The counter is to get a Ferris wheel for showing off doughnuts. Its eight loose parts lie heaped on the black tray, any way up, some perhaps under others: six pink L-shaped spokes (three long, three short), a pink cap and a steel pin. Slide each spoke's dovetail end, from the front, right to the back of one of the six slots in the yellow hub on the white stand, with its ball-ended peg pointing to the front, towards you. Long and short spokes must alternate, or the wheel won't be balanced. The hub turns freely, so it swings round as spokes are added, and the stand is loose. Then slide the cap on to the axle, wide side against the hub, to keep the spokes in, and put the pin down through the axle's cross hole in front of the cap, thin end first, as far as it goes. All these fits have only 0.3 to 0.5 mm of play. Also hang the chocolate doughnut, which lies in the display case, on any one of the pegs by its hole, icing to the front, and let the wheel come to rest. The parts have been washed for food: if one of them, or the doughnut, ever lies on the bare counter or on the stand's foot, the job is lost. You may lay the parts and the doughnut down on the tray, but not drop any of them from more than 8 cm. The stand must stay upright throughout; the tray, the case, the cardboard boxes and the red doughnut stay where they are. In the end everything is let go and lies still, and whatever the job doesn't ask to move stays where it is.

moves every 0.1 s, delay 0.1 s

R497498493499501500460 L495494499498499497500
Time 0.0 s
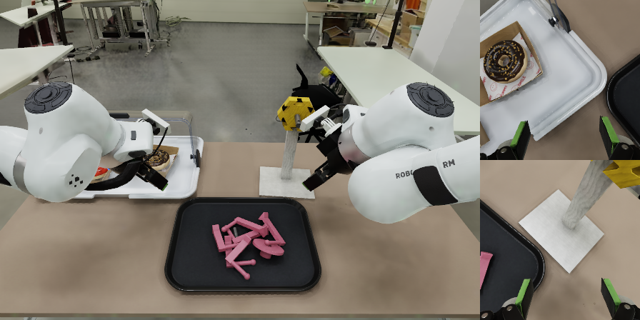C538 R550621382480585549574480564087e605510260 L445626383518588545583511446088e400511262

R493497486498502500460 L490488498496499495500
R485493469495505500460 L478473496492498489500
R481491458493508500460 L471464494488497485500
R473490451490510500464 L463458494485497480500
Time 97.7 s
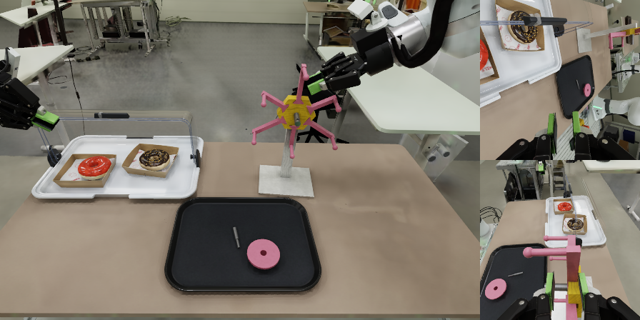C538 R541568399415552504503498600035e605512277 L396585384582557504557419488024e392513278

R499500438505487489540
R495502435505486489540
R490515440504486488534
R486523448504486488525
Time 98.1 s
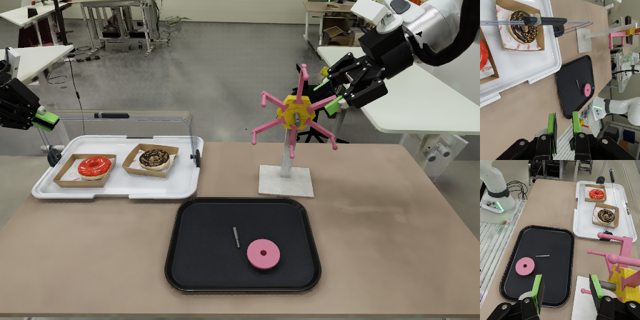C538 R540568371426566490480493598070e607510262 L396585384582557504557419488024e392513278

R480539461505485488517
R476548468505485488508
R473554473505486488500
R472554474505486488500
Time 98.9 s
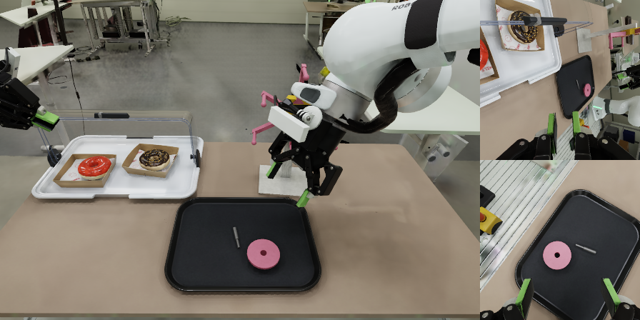C538 R521606346460588475440495580087e602511262 L396585384582557504557419488024e392513278

R491555493504488491500
R494552495503491493500
R498534498503495496500
R497521498502498498500
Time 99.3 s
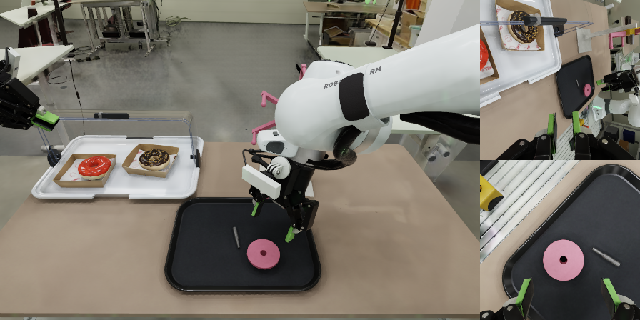C538 R518628342475593474428500569087e597512272 L396585384582557504557419488024e392513278

R498506499
R500502499
hold
hold
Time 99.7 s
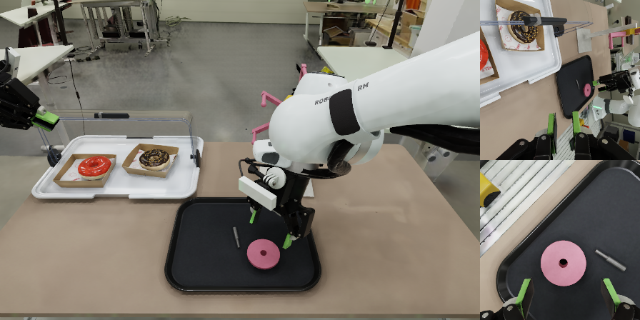C538 R517632342477594475427500569087e595512274 L396585384582557504557419488024e392513278

hold
R498506498
R497511495
R495521492501500501500
R493526491
R493525493
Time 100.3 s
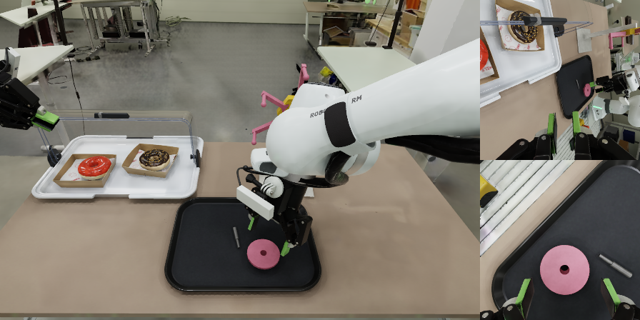C538 R516637340476594475427500569087e594512275 L396585384582557504557419488024e392513278

R493520495
R496511498
R498507498
R499503499
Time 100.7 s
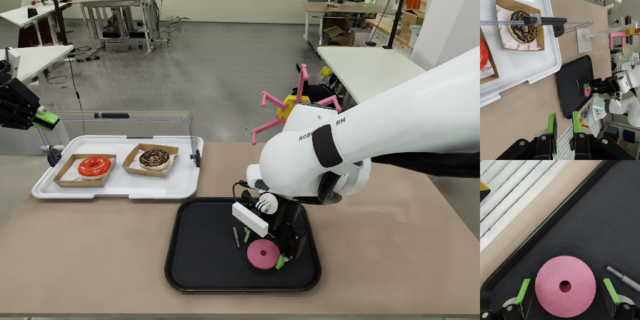C538 R514644338476594475427499569087e592513279 L396585384582557504557419488024e392513278

R498502499
R499501500500500501460
R499501500500500501460
R500501500500500501460
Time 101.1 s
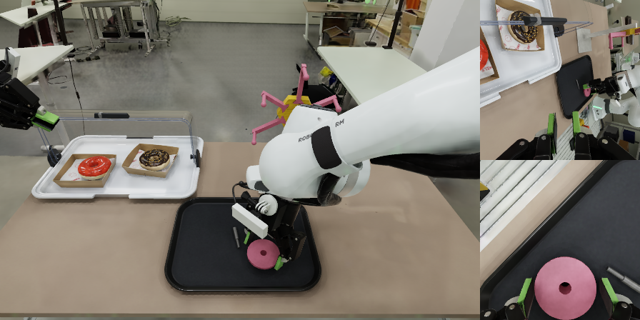C538 R514644338476594476427499569080e592514279 L396585384582557504557419488024e392513278

R500501500500500500460
R500501500500500500460
R500501500500500500460
R500501500500500500460
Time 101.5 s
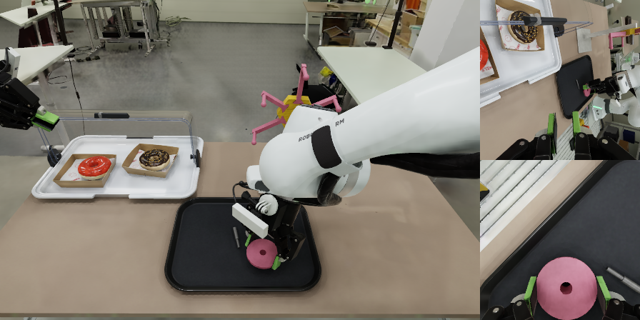C538 R514644338476594475427499569074e593513278 L396585384582557504557419488024e392513278

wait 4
R500497500
R500493500
R500478500
R500464499
R501462499
R502472499
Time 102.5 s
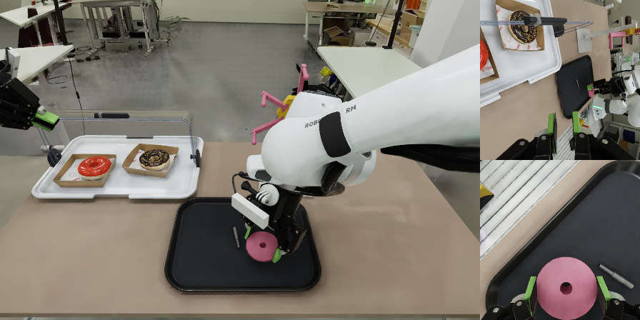C538 R514636338475594476427498569074e594512275 L396585384582557504557419488024e392513278

R501488500
R501494500
R501497499
R501497499
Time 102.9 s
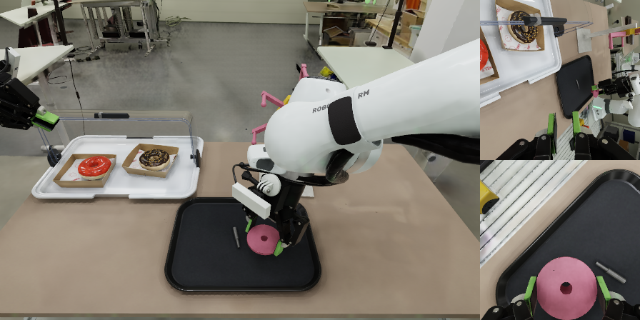C538 R514631338475594476427499569074e596512272 L396585384582557504557419488024e392513278

R500497500
R500497500
R500497500
hold
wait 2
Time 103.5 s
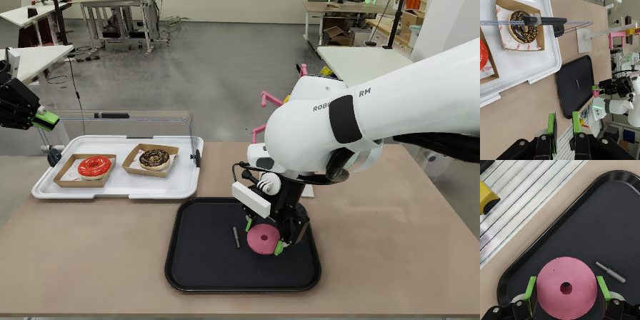C538 R514631338476594475427499569074e596512271 L396585384582557504557419488024e392513278

hold
R499499501498505500490
R499497502496510501490
R496493504492519503490
R495491505489526504490
R494489506487530504490
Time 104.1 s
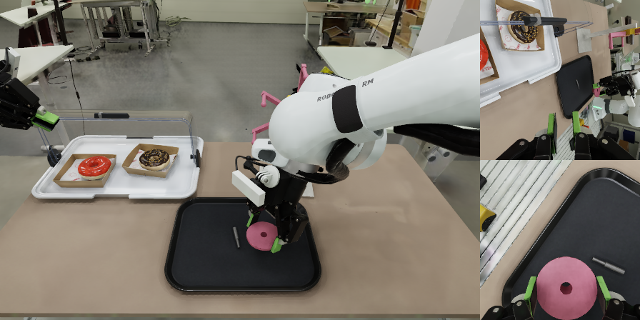C538 R513629339468591474444504582074e596512271 L396585384582557504557419488024e392513278

R494490506486532504490
R494489506484532504490
R494490507483532504490
R494489507482532504490
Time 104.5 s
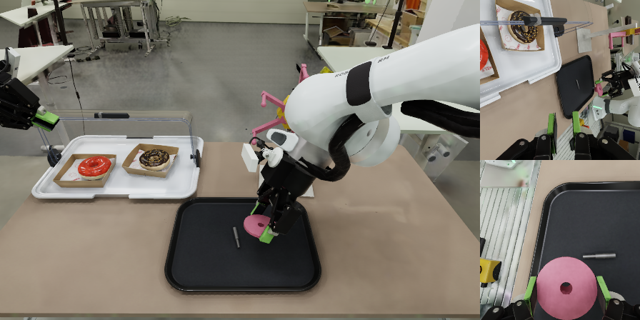C538 R511624342451583473486523596074e598511271 L396585384582557504557419488024e392513278

R494489507482531504490
R494489506481530504490 L510502496504502500529
R494490507480530504490 L519503493509504500529
R494490507479530504490 L540506485517508499526
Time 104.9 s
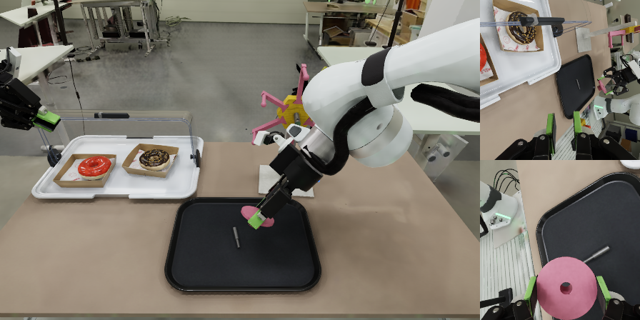C538 R508620345435573477527550582074e599511269 L398586383582557504557420484031e391513276

R495489508479529504490 L553507480523511498517
R495489507478528505490 L564510476526512498507
R495490508478528506490 L565511476528512498500
R495491508477528506490 L566510475528512498500
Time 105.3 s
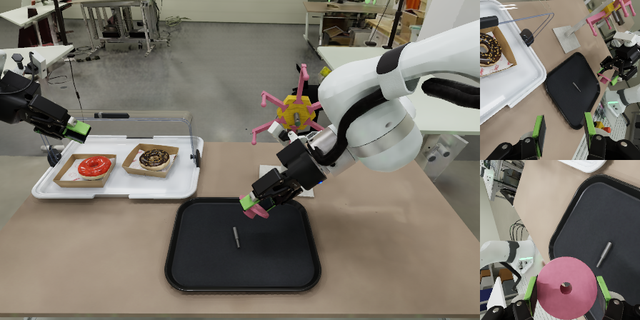C538 R506615349421560486552577538074e600511267 L424589374585553509548433444053e390512259

R494490507476527506490 L566510476528512497500
R494489507475525507490 L566510477528513498500
R495490508475525508490 L565511477528513498500
R496490508475525508490 L565510477528512498500
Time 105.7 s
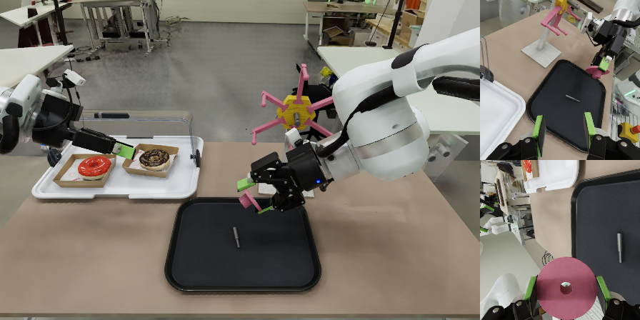C538 R504611352414550496550586493074e601511266 L448592365588546511533457416053e387513248

R495490507474524508490 L565510476528512497500
R495490506475522508490 L563510479525511498500
R496492507477521509490 L560510482523510498500
R498495505484515506490 L549511491516507499500
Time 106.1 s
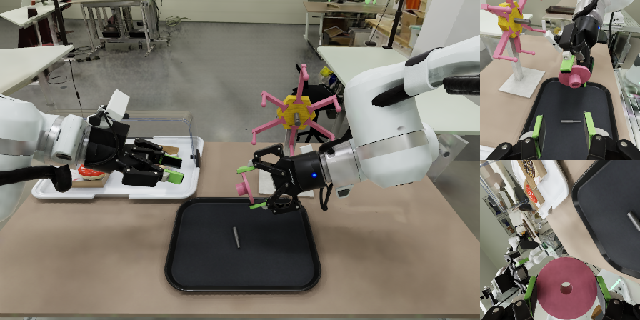C538 R502606356409540509529579447074e602511264 L475596356591539511515492402053e385513249

R498497502490510504490 L540512497509504499500
R499498501495505501490 L524508502504501500500
L516505502
L505502501
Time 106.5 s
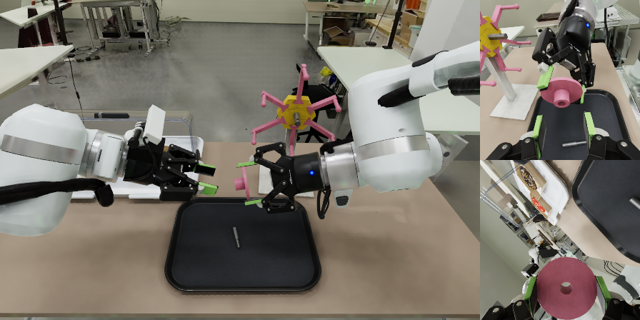C538 R501605357408537515518573434074e602511262 L490600354592537511510504401053e390512256

R501502500
R501502500
hold
hold
